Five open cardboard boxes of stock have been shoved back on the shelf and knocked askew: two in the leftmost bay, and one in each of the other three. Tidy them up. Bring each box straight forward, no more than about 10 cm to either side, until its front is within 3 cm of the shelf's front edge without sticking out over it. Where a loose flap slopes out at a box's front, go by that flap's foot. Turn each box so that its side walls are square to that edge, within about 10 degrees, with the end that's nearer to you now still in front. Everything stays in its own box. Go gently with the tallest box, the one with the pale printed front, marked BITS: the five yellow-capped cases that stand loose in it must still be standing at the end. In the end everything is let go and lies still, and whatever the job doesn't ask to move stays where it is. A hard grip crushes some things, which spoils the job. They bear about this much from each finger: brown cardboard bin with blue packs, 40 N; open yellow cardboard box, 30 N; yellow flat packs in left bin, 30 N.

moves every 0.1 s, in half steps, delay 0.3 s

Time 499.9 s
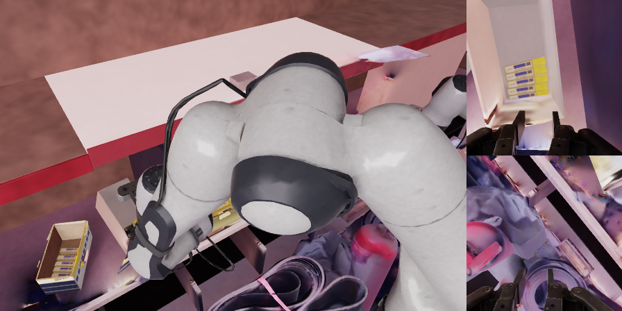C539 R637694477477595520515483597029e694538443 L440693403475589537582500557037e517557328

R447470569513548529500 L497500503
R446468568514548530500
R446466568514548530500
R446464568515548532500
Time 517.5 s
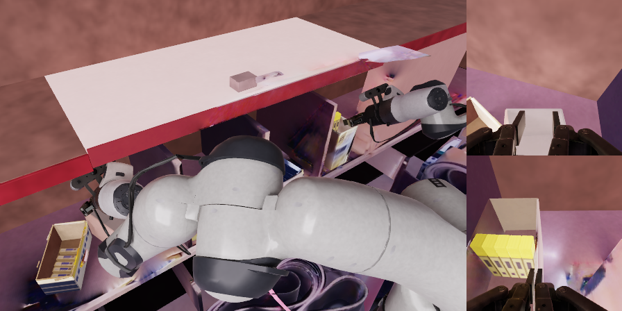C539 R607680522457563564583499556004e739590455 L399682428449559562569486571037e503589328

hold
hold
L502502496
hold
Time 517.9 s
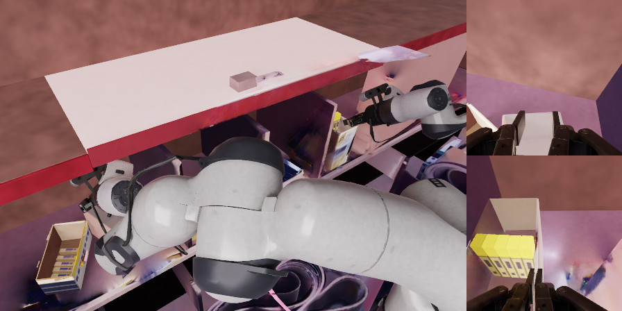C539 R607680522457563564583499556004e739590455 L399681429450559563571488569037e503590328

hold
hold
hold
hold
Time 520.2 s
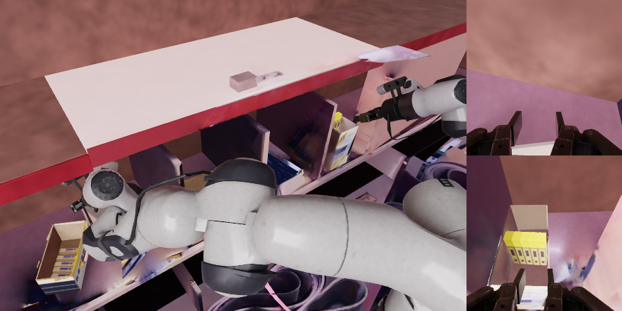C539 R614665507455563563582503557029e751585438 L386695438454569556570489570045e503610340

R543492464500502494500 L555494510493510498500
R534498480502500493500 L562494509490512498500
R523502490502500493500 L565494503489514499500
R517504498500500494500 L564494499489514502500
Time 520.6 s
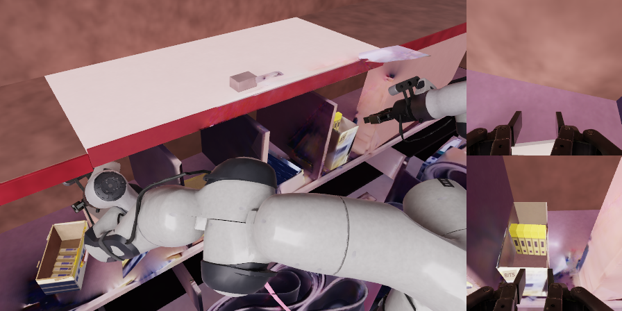C539 R619662500455562564583502556029e754581429 L389695439455568557572490569045e503608340

R514504501500500494500 L564494493489516502500
R514504504 L564496491487516504500
R514504504 L562498488487514504500e503434492
R514504504 L552498486489510502500
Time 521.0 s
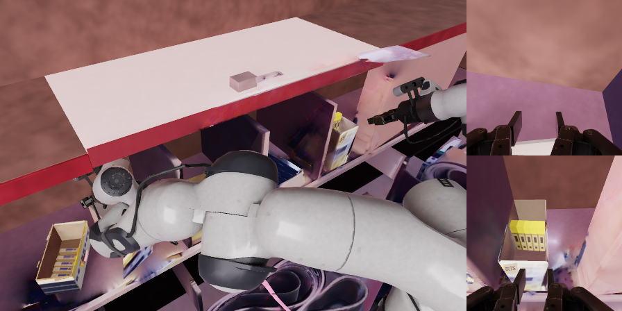C539 R621662499456563564583502556029e755579426 L395695442458570558576492565045e502604339

R514506504 L546500483489508502500
R512504505 L542500481490508501500
R507504505 L539500481490506501500
R504500504 L538502479490506501500
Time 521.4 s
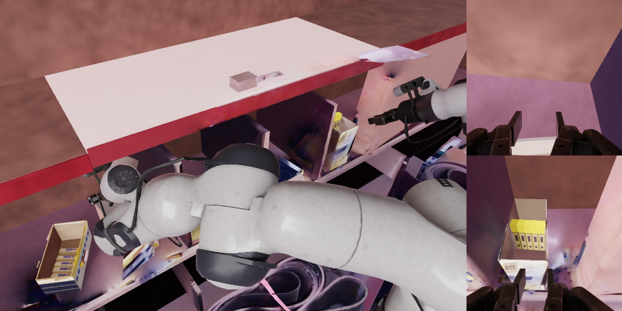C539 R621662498456563564582500557029e754577426 L401694443460571558580495560045e502600338

L532502479490504501500
R497498503 L531502478490504501500
R497498503 L531502478491504502500
R497498503 L527502479491504502500
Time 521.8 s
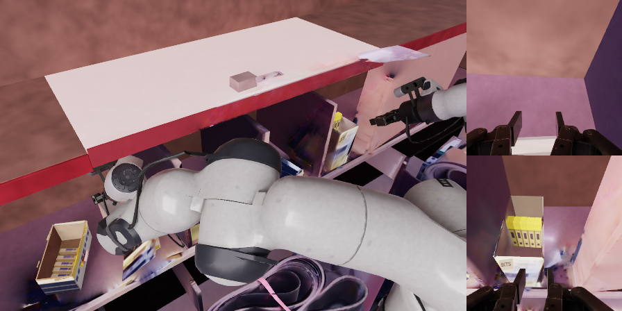C539 R623663499458564564583499556029e752573426 L404694443461571558581497558045e503597338

R496498501 L522502480493502501500
R496498501 L519502480493502501500
R496498501 L517502480493500501500
R496498501 L514502479493500501500
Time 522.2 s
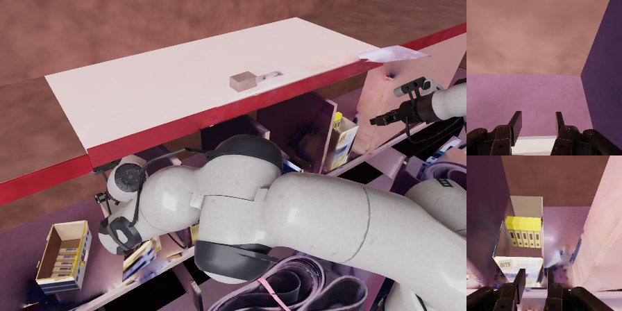C539 R623663499458564564583499556029e752573426 L406694443462572558582498557045e503595338

R496498501 L514502479493500501500
R496498501 L512502481493500498500
R494498500 L511502485
R494498500 L505504490
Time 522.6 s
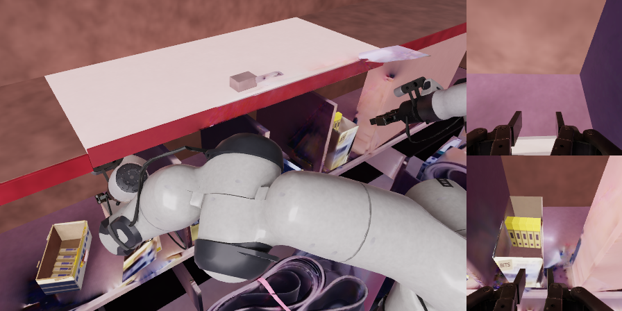C539 R623663499458564564583499556029e752573426 L407694442461572558583499556045e503594338

L503504497
L501504501
L498504504
L498502504
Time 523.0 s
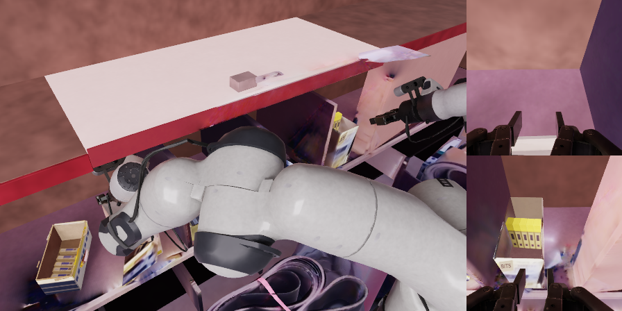C539 R622662499457564564583500556029e753574426 L408694440462573556583501556045e503591338

R503504500 L498502504
R503504500 L498502504
R501504501 L498502504
L498502504
L498502504
L498502504
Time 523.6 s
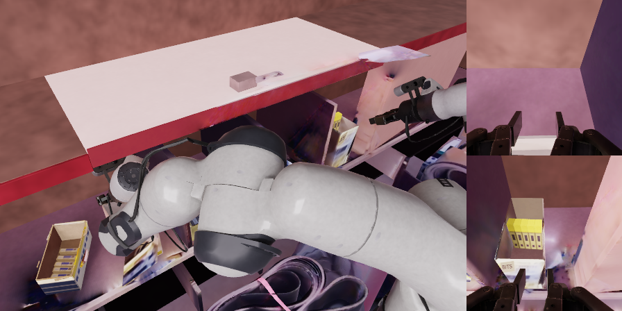C539 R622662499457564564583500556029e753574426 L408694440462573556583500556045e503591337

L498502504
L498502504
L486496521507500505500
L473488538514500509500
L468462539525502515500
L461436538536502524500
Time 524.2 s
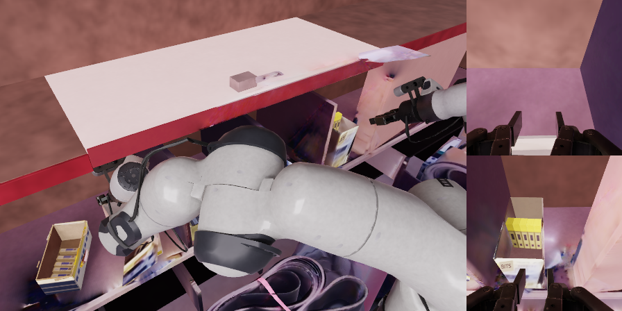C539 R622663499457564564583500556029e753574426 L408694440462573556583500556045e503591338

L449432503533508524500
L437440463523514520500
L425456414512516513500
L414468381504516510500
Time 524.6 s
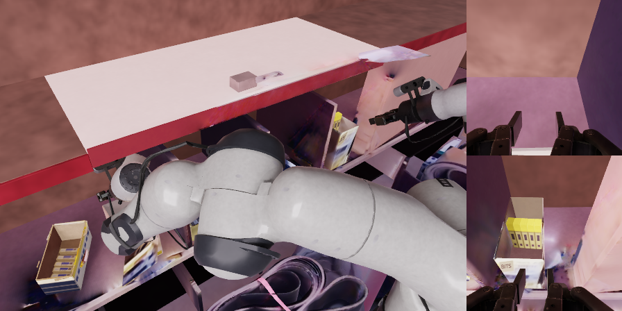C539 R622663499457564564583500556029e753574426 L407690443459567562583500555045e503594334

L418476364501512510500
L426482362499508511500
L439486367498504513500
L452488369498502515500
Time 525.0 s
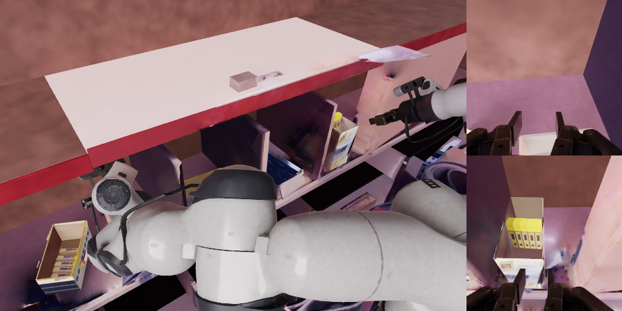C539 R622663499457564564583500556029e753574426 L400688427465568564588501548045e502599318

L458486373495504515500
L461484373491506514500e519496429
L458482373487510512500e519492437
L455478376482514510500
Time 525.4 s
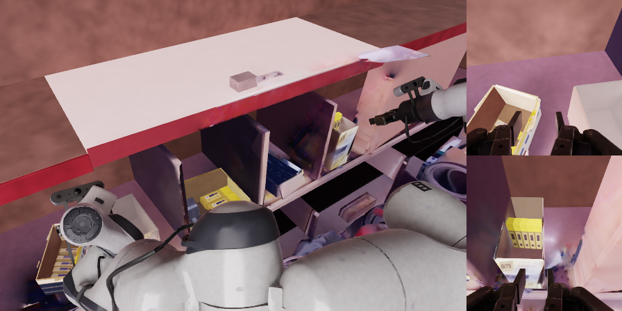C539 R622663499457564564583500556029e753574426 L393691405463571560588506547045e503600305

L452476381475518509500
L445472388471522507500
L443470406473522506500
L443470422476520506500
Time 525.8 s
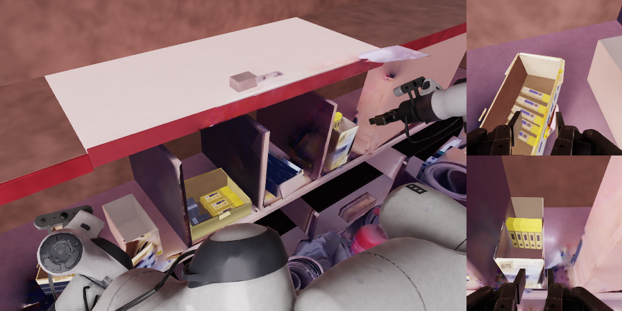C539 R622663499457564564583500556029e753574426 L390694385466577554591512540045e505600297

L450472448484514506500
L455474465491510508500
L463476485497506508500
L468476494500504508500
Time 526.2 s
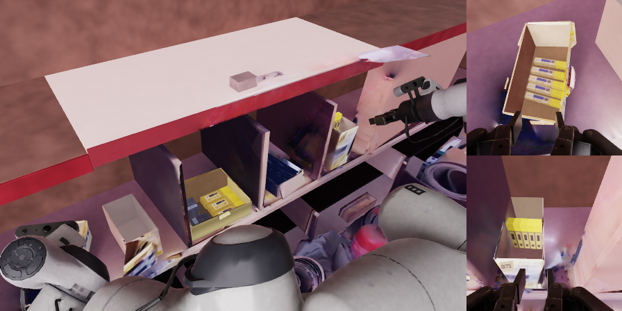C539 R622663499457564564583500556029e753575426 L386694371472585544595516528045e506598296

L470478497502502509500
L472478496502502509500
L471478494502502509500
L471478494502502509500
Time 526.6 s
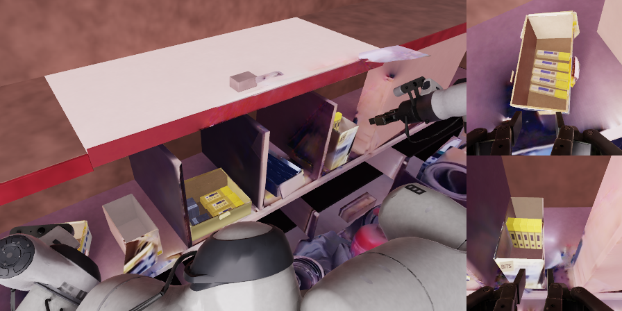C539 R622663499457564564583500556029e753575426 L385694370473586543595517525045e506598296

L475480496504500507500
L480484502504500504500
L490492507
L495498507
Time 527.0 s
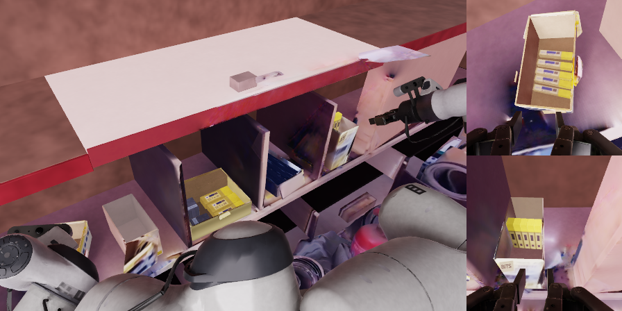C539 R622663499457564564583499556029e753575426 L383692368471586542595520524045e506598297

L498502507
L500504506
L498504504
L500504503
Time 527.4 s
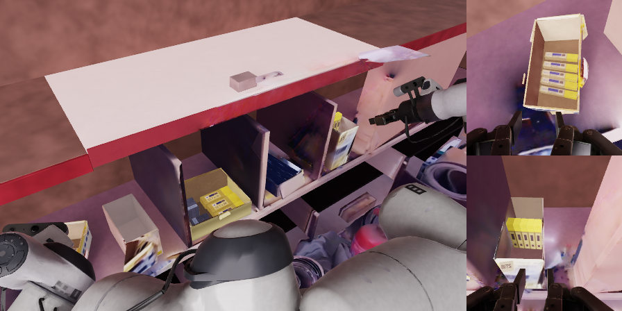C539 R622663499457564564583500556029e753575426 L382691368470585543595521524045e506598297

hold
hold
hold
hold
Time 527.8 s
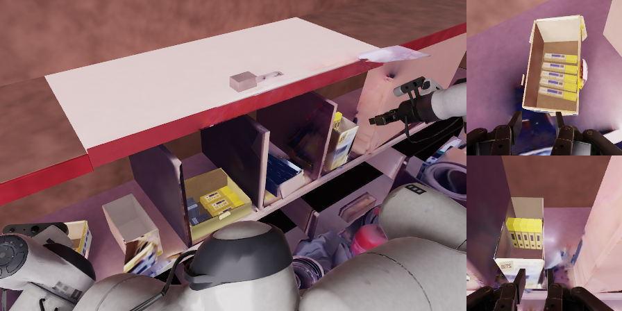C539 R622663499457564564583499556029e753575426 L382691369471585544595520524045e506598297

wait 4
L500504508
L498508518
L494518544
L488528567
L484544571
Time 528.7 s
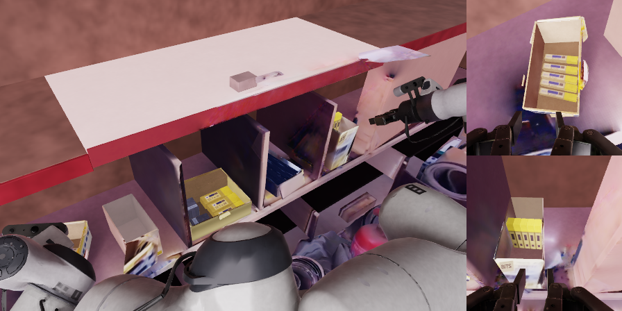C539 R622663499457564564583499556029e753575426 L381691369470585544595520524045e505599298

L480556564496496501500
L480568537492494500500
L481574515487492498500
L482564492486492499500
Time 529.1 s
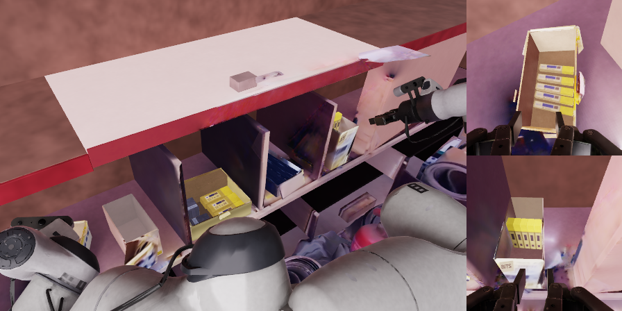C539 R622663499457564564583499556029e753575426 L381695379472584546595520522045e504603303

L484552479486492499500
L503530470486484494500e496480520
L520512466486476491500e500452506
L543500467488468484500
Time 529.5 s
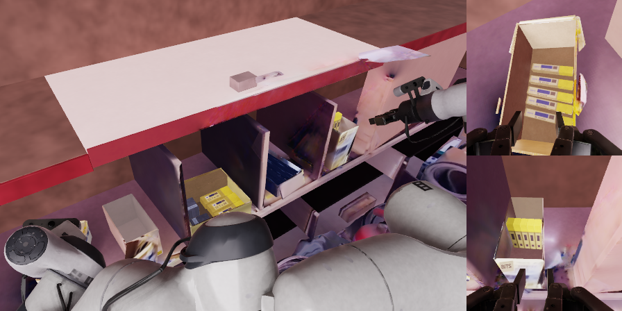C539 R622663499457564564583499556029e753575426 L381705382472586542595520522045e502608309

L566496465487464479500
L585494466489462475500
L594492467489462473500
L578492467490470480500
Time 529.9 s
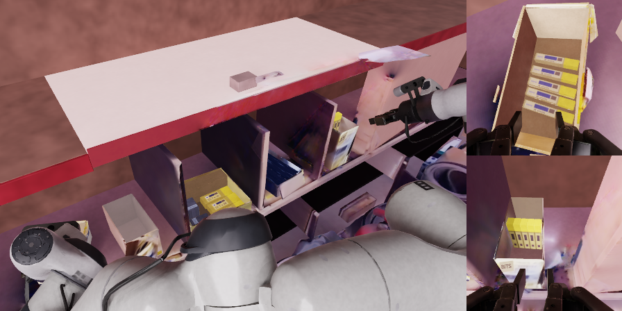C539 R622663499457564564583499556029e753575426 L382707380471588538593516534044e502605310

L571488465491474481500
L567488464492476483500
L563488465494476484500
L556488460492482485500e514428495
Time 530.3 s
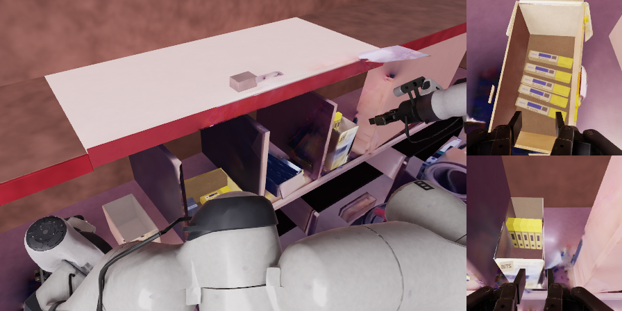C539 R622663499457564564583499556029e753575426 L391707379475591533588507548044e503597309

L549488459492488488500
L543488456492490491500
L539488454490492492500
L535484455490494492500
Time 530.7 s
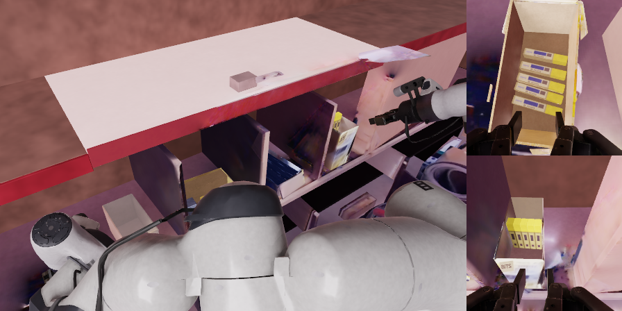C539 R622663499457564564583499556029e753575426 L396707378478592532584501554044e504592308

L532480455492494494500
L528482459492494494500
L525484462490494495500
L522486467490494495500
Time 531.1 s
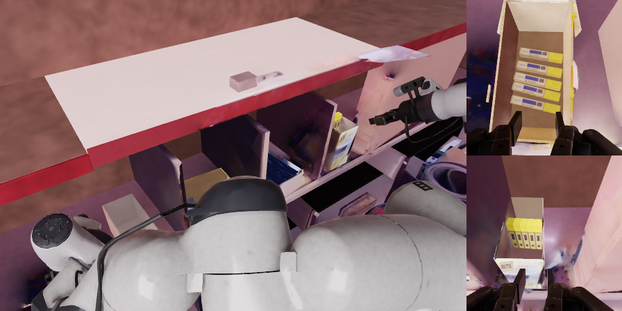C539 R622663499457564564583499556029e753575426 L398706376480593532584500554044e504589307

L521488470490494495500
L520488471492494497500
L520490471492494497500
L517490471492496497500
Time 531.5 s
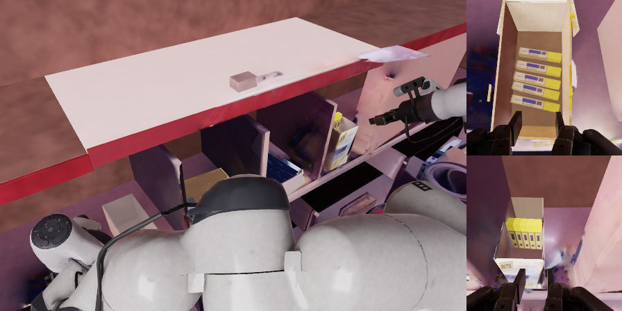C539 R622663499457564564583499556029e753575426 L399705375480593532584500555044e505587306

L513490475493498498500
L507492483
L500496492
hold
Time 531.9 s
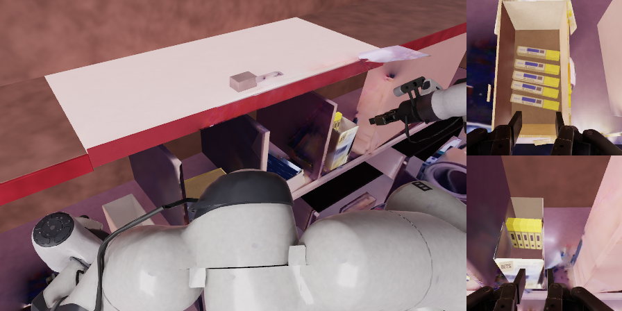C539 R622663499457564564583500556029e753575426 L401704373481594529583500556044e505585306

L496502504
L494502505
L494502505
L494502505
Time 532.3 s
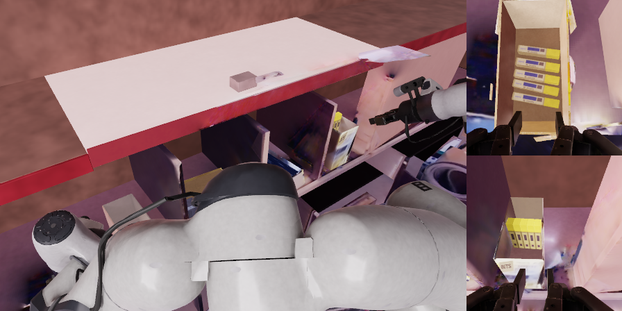C539 R622663499457564564583500556029e753575426 L402703371481594527583500556044e506583306

L494502505
L494502505
L494502505
L494502505
L494502505
L494502505
L494502505
L494502505
L495502507
L497504506
L497502506
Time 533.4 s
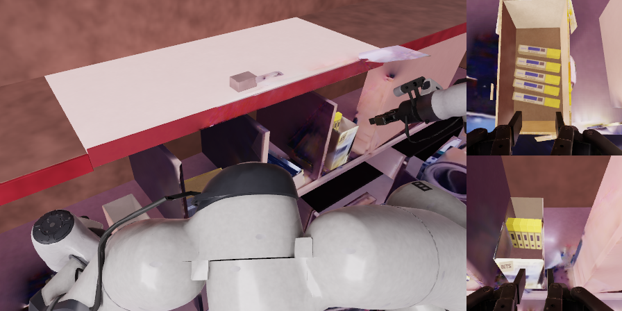C539 R622663499457564564583500556029e753575426 L402703371481594527582501557044e506583306

hold
hold
hold
hold
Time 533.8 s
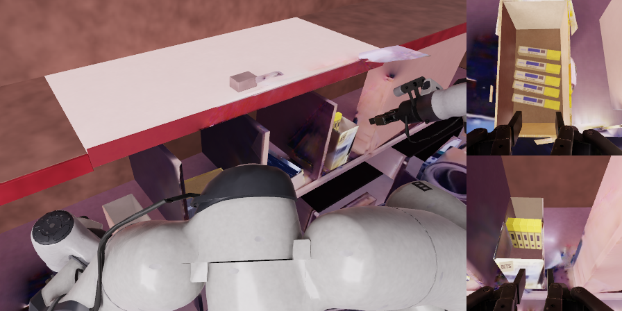C539 R622663499457564564583500556029e753575426 L402704371481594528582500557044e506584306

hold
hold
L497482503504500502500
L495466507507500505500
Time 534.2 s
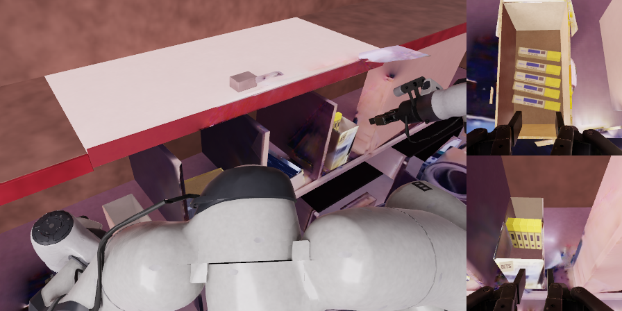C539 R622663499457564564583500556029e753575426 L401704371481594528583500556044e506584306

L505448493514500509500
L515438475516498512500
L543446443514498509500
L569454416507500505500
L584462408
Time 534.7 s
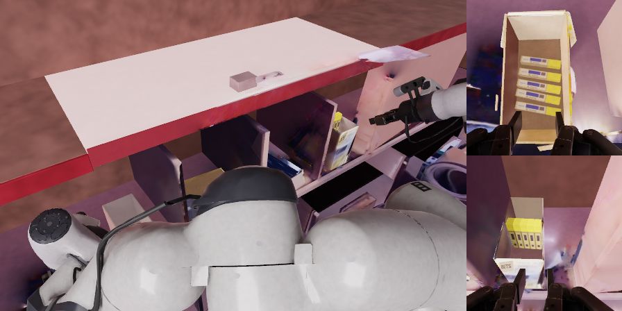C539 R622663499457564564583500556029e753575426 L399699373477592533583501556044e507583302

L587464411
L577470433
L566474454
L551482476
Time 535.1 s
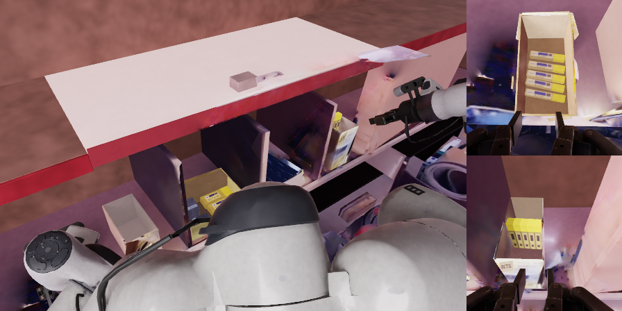C539 R622663499457564564583500556029e753575426 L404694361475589537582500557044e512579293

L539486486
L530488492
L527488491
L525488491
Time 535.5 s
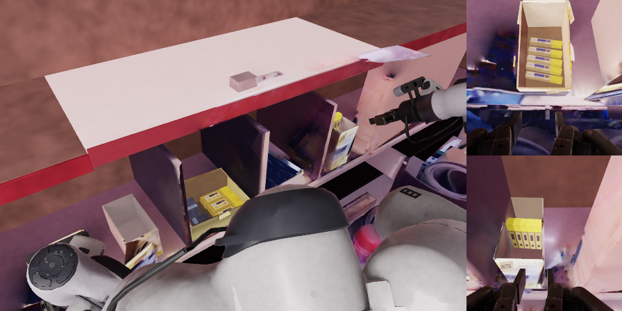C539 R622663499457564564583500556029e753575426 L409693356475590537583500556044e516575288

L525488489
L523490490
L519492488
L512496492
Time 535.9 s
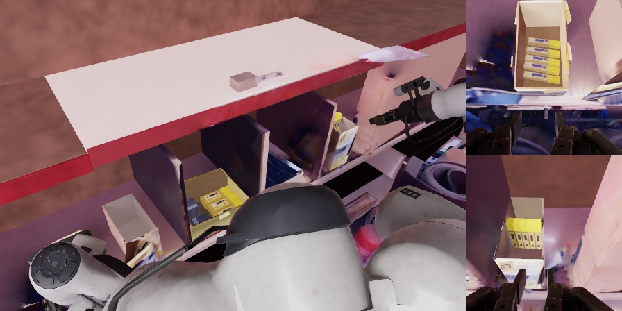C539 R622663499457564564583500556029e753575426 L410692356475589537583500556044e516573288

L504500496
hold
L497506503
L496506504
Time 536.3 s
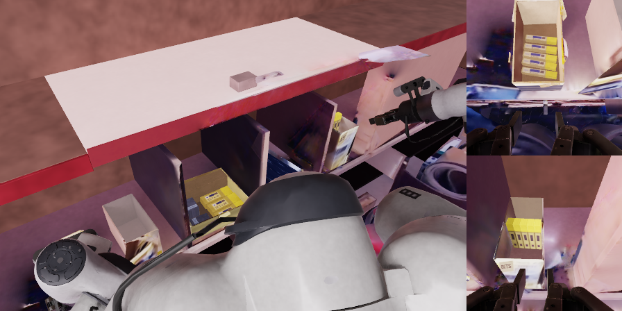C539 R622663499457564564583500556029e753575426 L413691355475590535583501555044e518570288

L494504505
L494502505
L494502505
L494502505
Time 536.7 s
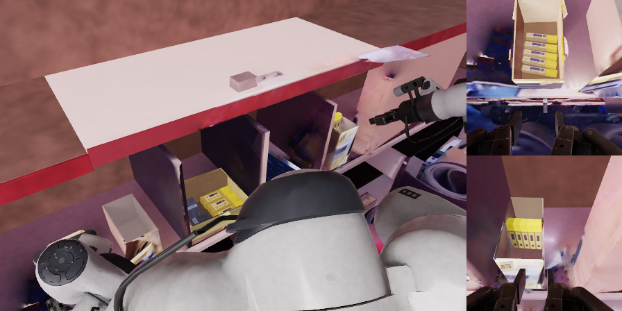C539 R622663499457564564583500556029e753575426 L413691354475590535583501556044e518570288

L494502503
L493502501
L494502500
L494502500
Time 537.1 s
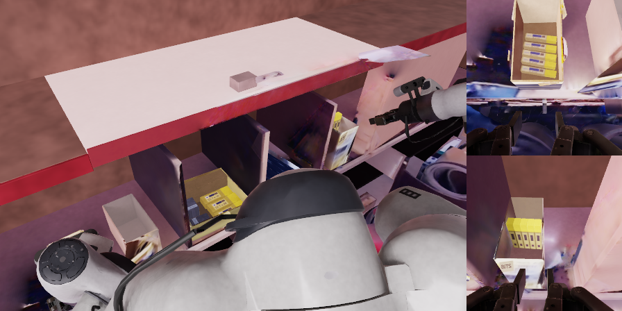C539 R622663499457564564583500556029e753575426 L413691355475590535583501556044e518570288

L496502501
hold
hold
L500504503
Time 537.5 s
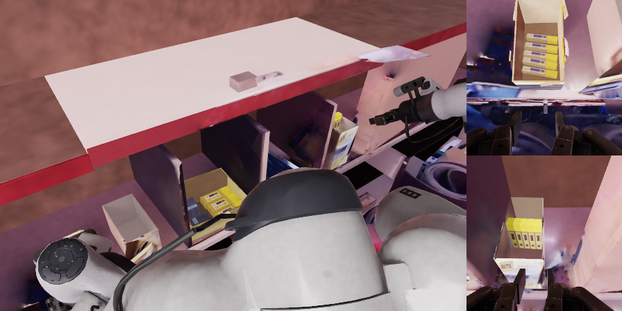C539 R622663499457564564583500556029e753575426 L412691355475590535582501557044e518570289

L501504501
hold
hold
hold
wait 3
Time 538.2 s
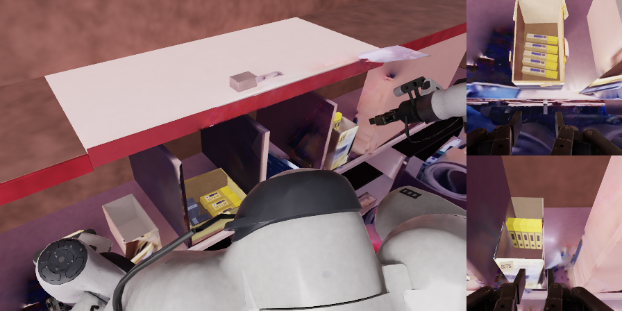C539 R622663499457564564583500556029e753575426 L412691355475590535582501557044e518570289

hold
hold
hold
hold
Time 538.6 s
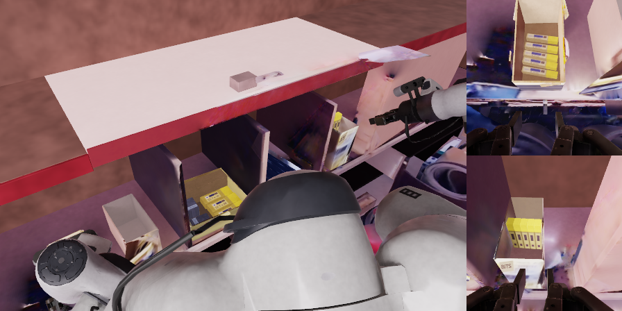C539 R622663499457564564583500556029e753575426 L412691355475590535582501557044e518571288

done
